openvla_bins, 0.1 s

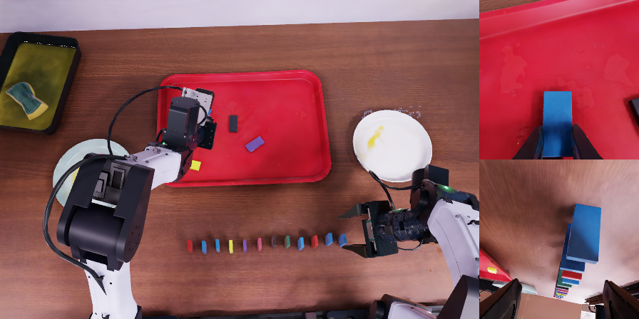R 219 149 834, -64 23 74, 12 97 -20, 53. L -88 -99 983, 19 -42 89, 96 25 -9, 19. Camera 902, 0 -36 -93

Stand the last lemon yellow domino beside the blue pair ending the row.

119 122 127 135 127 120 125 127 129 123 125 130 124 35
